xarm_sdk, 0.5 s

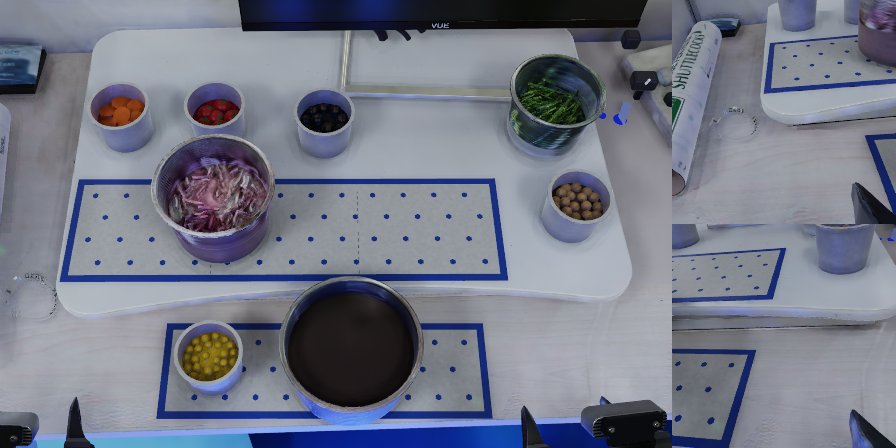R 230 -256 54, 93 18 -32, 14 -98 -14, 88. L 239 304 67, 96 2 -27, 0 -100 -5, 88. Camera -2 -2 857, 50 -2 -86, -2 -100 1
right.set_servo_cartesian([229.7, -256.1, 53.8, -155.9, -69.2, -14.7])
right.set_gripper_position(850)
left.set_servo_cartesian([239.3, 303.6, 66.5, -168.7, -74.0, -10.8])
left.set_gripper_position(850)

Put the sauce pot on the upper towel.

right.set_servo_cartesian([237.5, -227.8, 59.3, -156.3, -63.3, -14.5])
right.set_gripper_position(410)
left.set_servo_cartesian([246.5, 255.2, 70.2, -181.6, -70.4, 1.2])
left.set_gripper_position(405)
